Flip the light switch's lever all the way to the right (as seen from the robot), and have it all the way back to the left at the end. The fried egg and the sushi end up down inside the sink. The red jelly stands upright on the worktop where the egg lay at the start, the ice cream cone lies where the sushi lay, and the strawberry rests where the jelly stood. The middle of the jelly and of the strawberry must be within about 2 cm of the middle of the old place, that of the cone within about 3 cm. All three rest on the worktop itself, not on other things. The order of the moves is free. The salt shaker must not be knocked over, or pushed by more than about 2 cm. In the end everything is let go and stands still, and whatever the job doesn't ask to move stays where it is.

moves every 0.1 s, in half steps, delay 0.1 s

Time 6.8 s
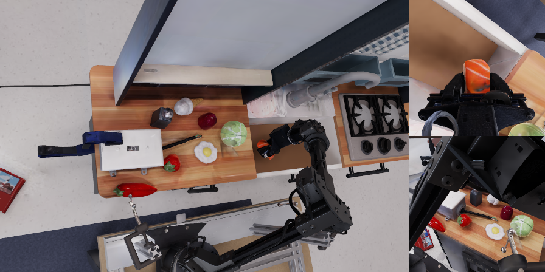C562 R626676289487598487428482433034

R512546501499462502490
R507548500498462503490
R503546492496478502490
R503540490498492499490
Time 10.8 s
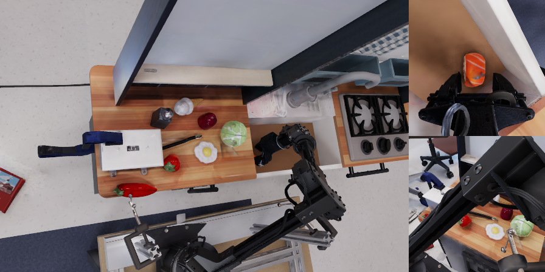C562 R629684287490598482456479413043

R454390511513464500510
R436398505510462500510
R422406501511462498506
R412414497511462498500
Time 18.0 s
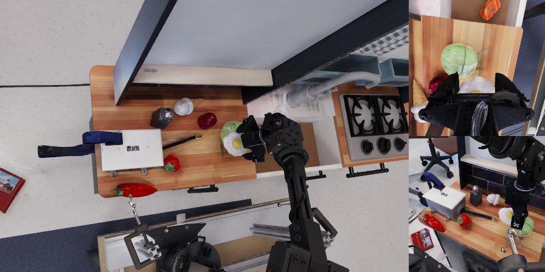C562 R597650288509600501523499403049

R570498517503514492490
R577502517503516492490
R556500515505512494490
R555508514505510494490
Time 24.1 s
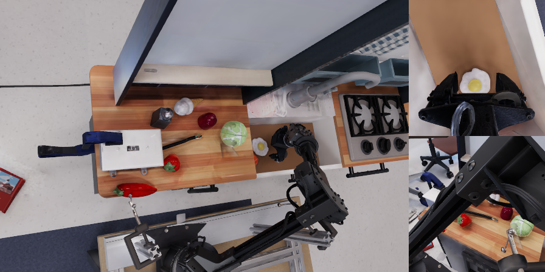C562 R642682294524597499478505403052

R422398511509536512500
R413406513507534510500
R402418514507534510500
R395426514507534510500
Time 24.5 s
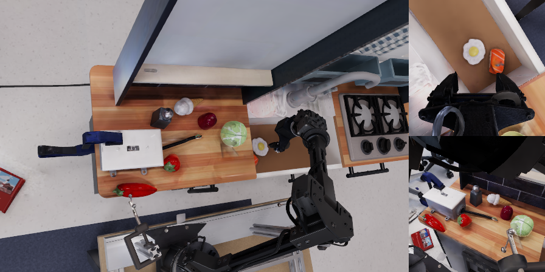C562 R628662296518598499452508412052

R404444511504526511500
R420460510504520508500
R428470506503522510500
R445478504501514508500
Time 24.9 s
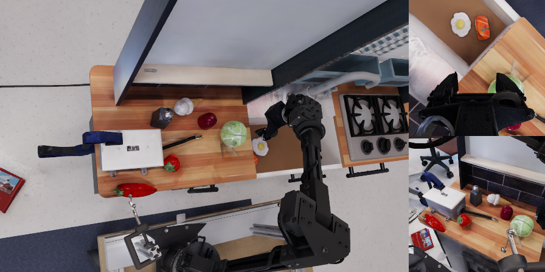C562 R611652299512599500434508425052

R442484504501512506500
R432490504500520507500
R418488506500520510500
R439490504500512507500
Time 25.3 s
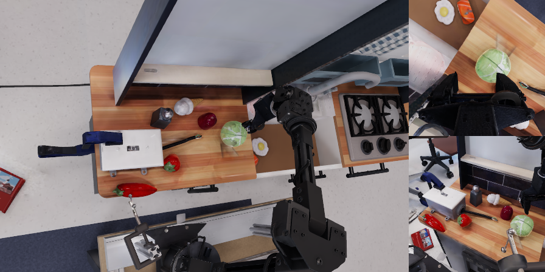C562 R600648300509600501424507435052

R445512504500512507500
R442528504500518507500
R441534506498516509500
R454526508500510507500
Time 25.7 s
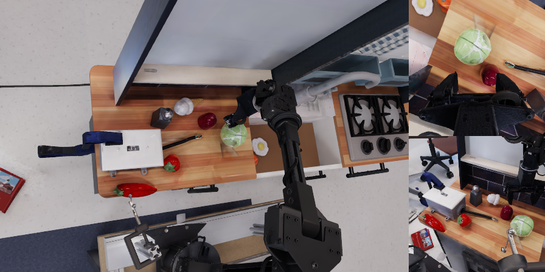C562 R589649301505600500417505445052

R472532501499510504500
R483534500499510504500
R487534498496508505500
R487530498498506503500
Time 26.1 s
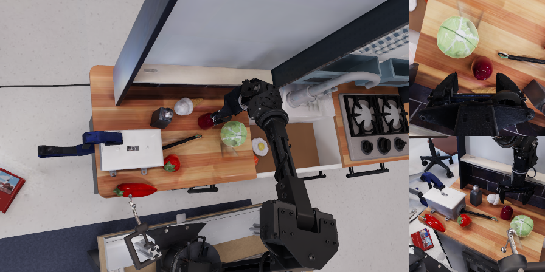C562 R584654302503600501413503451052

R488524496499506504500
R490522497499504504500
R491520498498506503500
R490522497498506503500
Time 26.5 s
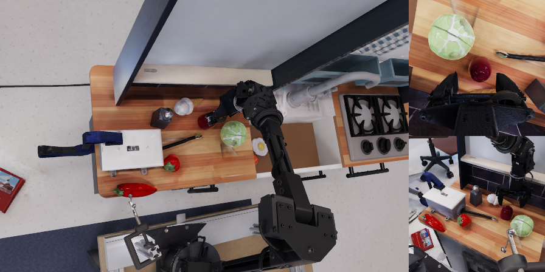C562 R583658302502600501411502455052

R490522497
R492514497
R494508498
R495506496
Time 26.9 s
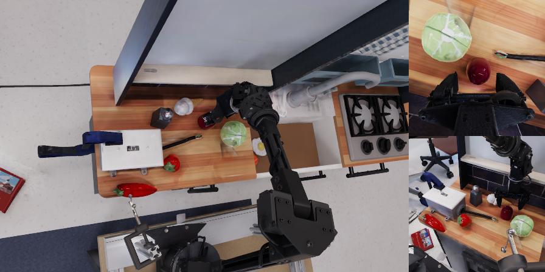C562 R583660302502600500410502456052

R495506496
R494506498
R496504499
R498504499
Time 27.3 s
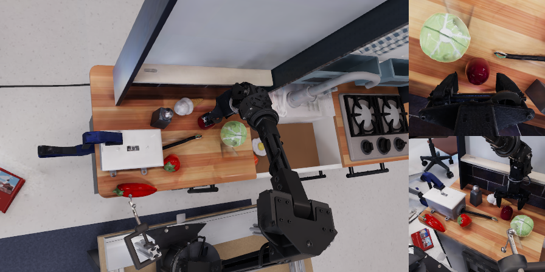C562 R582660302501600500410501456052

hold
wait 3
R500516497500502500500
R500526497
R501528496
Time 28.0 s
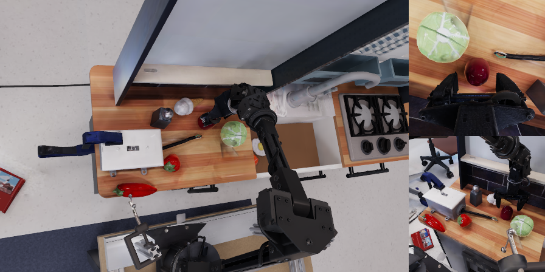C562 R582662302501600501410501457052

R501522498
R500518500
R501518498
R504516498
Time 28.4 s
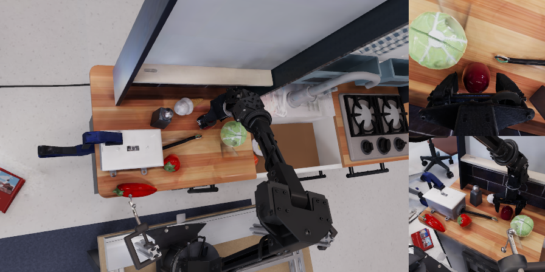C562 R582667302501600500410501457052

R503516500501498498500
R503516500
R502512497
R503506500498500499474
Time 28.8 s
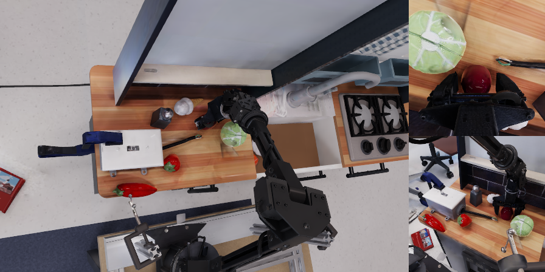C562 R582670302501600501410501457052

R503502500498500499474
R503500500500500500485
R503500500500500500488
R503500500498498499488
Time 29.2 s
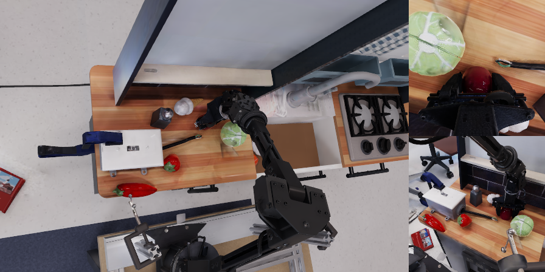C562 R582670302501600501410501457040

R502498501500498500488
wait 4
R502472504501502498490
R501444508504506498490
R502416497503520500490
R506390489506534499490
R504412468506532499490
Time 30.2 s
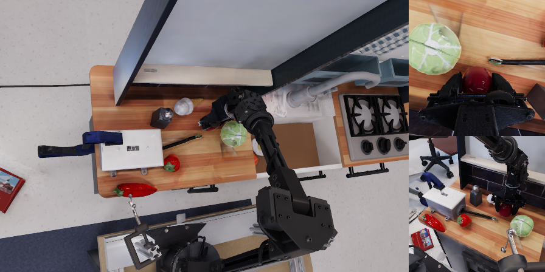C562 R581661299500600497406499466040

R504440448503528500490
R503470462500516500490
R502506457500516500490
R504530445503524500490
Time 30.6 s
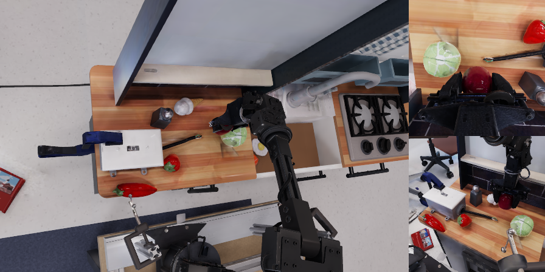C562 R582651293501600500402501481040

R505524454503520500490
R506530469501518498490
R503542480503520500490
R502546477499518502490
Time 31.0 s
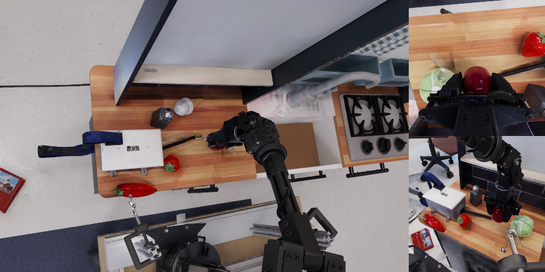C562 R582657286501600501400501496040

R503540480497514500490
R500534483497512500490
R501520488497508500490
R502516494
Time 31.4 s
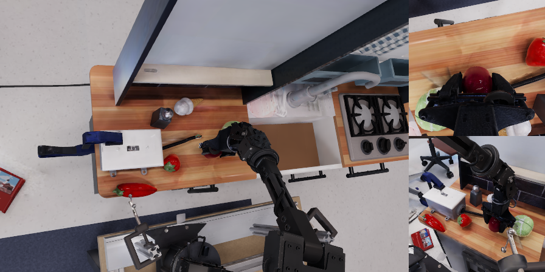C562 R582664282501600500400501505040

R502518497
R502520497500504500490
R502518497
R502516497
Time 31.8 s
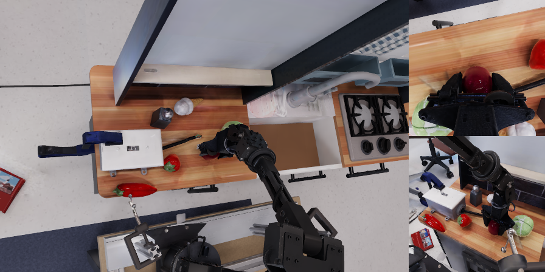C562 R582667282501600500400501506040

R502516497501504498490
R502516497
R501510496
R501504496
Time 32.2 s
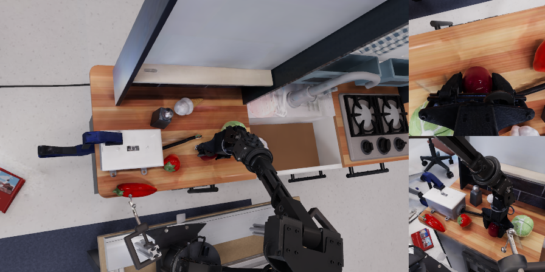C562 R582670282501600500400501507040

hold
hold
hold
hold
R500500500500502500514
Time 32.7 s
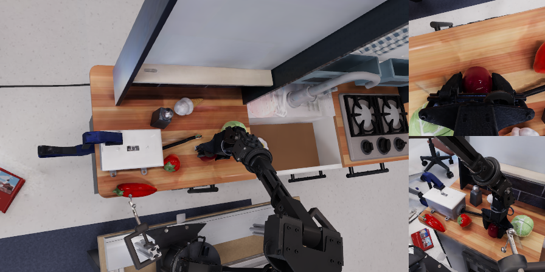C562 R582670282501600500400501507040

R500500500500502500514
R500500500500500500511
hold
hold
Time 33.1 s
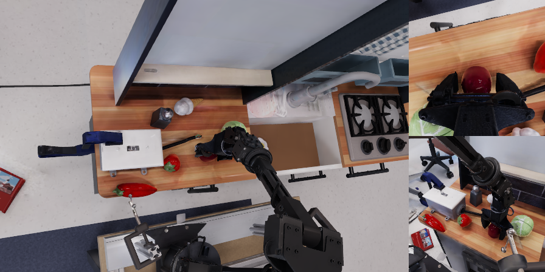C562 R582670281501600500400501508052

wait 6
R499478502506514502500
R496458502512528504500
R492446514516532505500
R488444523516532505500
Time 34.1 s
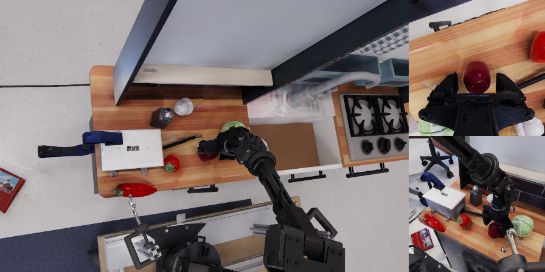C562 R582666282501600505402500520053

R481452528515532506500
R477460528514530508500
R471466538517530508500
R472470544518530509500
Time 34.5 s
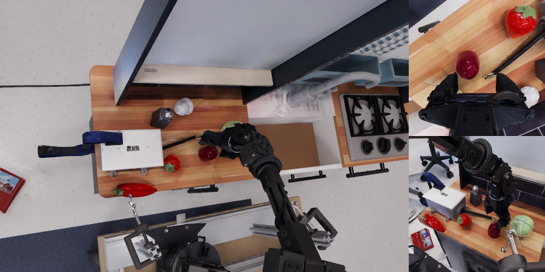C562 R579659285499599513411494544053

R469482544517528510500
R466490545514528511500
R465496546513528512500
R466498545515528514500
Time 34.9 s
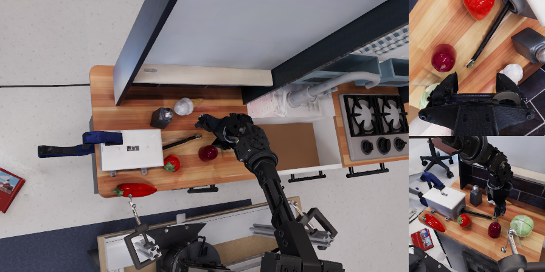C562 R574657293498597523424484563053

R478498529510516507500
R480500527508512506500
R480502530510516507500
R478504529508516509500
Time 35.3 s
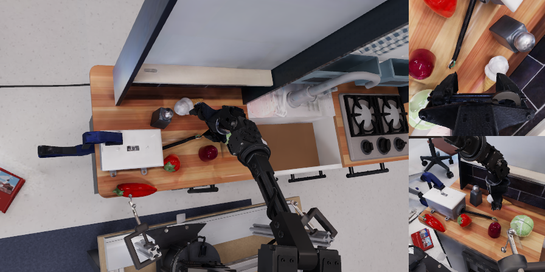C562 R570658298497596529435476572053

R484500521505510506500
R488500519506508505500
R488502519508510506500
R487504518505510506500
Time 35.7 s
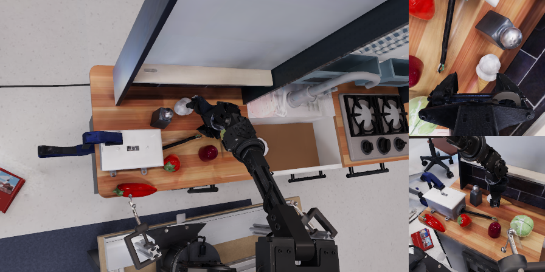C562 R568659301496594533443471577053

R487506518505508506500
R487504518506508505500
R490504517505510506500
R490500513505504504500
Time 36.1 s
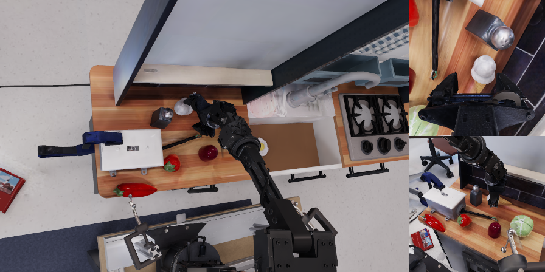C562 R566661303495593535449467580053

R493496510
R495494506
R494494508
R494496508
R495496506
R496496505
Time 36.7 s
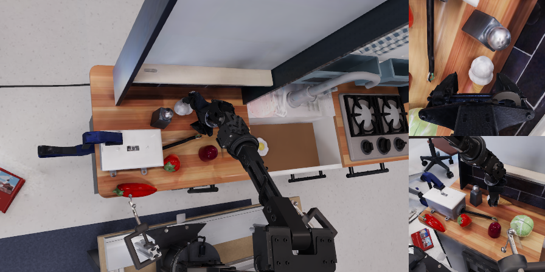C562 R566661304495593536451466580053

R496498505
R498498503
hold
hold
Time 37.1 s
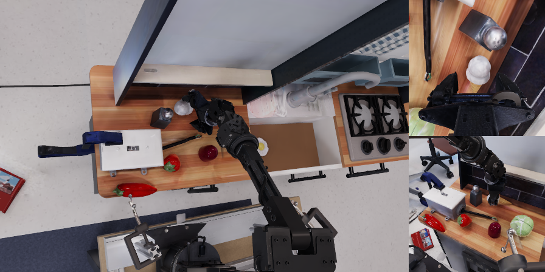C562 R566660304495593537451465580053

hold
R499516504
R499526512
R498530509
R498524509
R497518508
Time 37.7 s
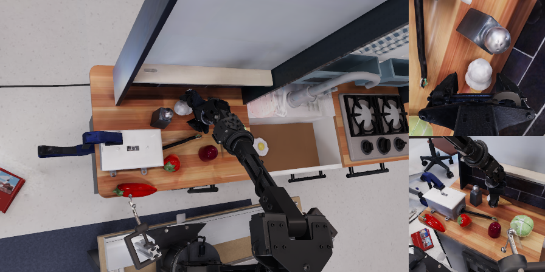C562 R565665306495593537452465580053

R498516506
R498514506
R501514506
R500514507
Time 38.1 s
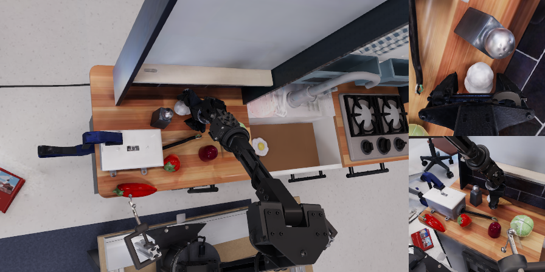C562 R565668307495593537453465581053

R499512504
R500506503498496499473
R500500503500496500473
R500500500500498500484
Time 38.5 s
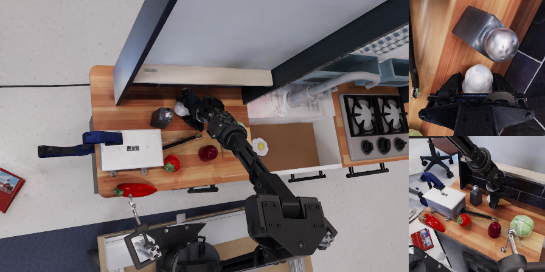C562 R565670308494593537453465581040

R501500498498498499488
R501500498500498497488
R501500498498498499488
hold
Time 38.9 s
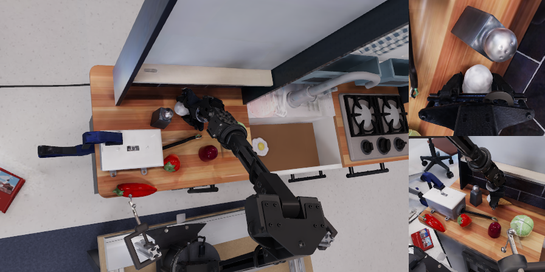C562 R565669308494593537452464580039

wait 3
R506486485495488496490
R514472471491474496490
R519468464491466496490
R527468468495468496490
